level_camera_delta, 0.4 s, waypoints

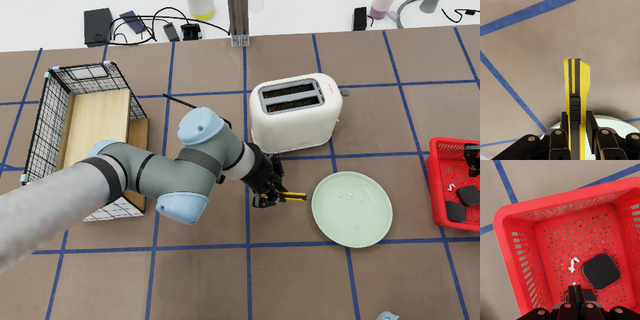R 498 686 282, 0 100 0, 94 0 -34, 3. L 58 714 244, 48 87 -15, 30 0 95, 20. Camera 799, -5 90 43, 100 6 0

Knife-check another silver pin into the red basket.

R503511500500500500497 L500500500500500500480
